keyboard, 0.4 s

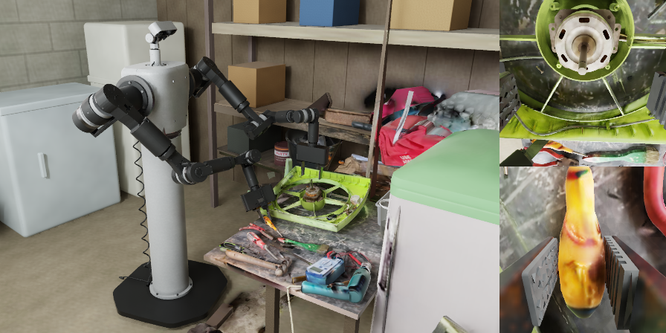R 74 907 1803, 35 90 -28, -90 23 -38, 27. L 285 746 1936, 1 100 1, 84 0 -54, 80. Camera 936, 0 34 94, 100 0 0

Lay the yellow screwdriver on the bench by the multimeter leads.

R> r23 w1 x27
